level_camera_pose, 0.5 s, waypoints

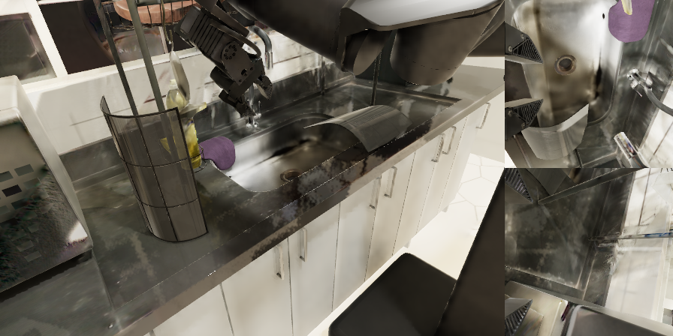R 669 184 1174, -68 60 42, 51 -1 86, 103. L -10 225 645, 24 69 68, 75 -58 32, 44. Camera 462, -5 53 85, 99 10 0
R667546544432560542551499586103 L497556411524569568575442532044

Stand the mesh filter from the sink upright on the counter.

L529581442521546587529413539045
